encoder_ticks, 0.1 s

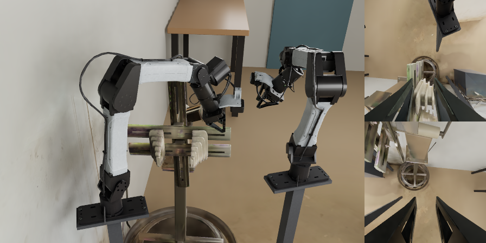R joints -13 74 58 -56 -33 -82, 279 -281 1116, 38 47 -80, 91 -33 24, 40. L joints -67 97 84 -51 8 42, 139 -80 1127, 5 -46 -89, -93 31 -21, 39. Camera -839 306 1763, 83 -21 -51, -25 -97 0
1901,2889,2707,1411,1674,1112,40,1284,3156,3009,1471,2138,2528,39

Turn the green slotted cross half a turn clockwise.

1901,2889,2707,1411,1674,1112,40,1277,3102,2961,1491,2124,2538,40
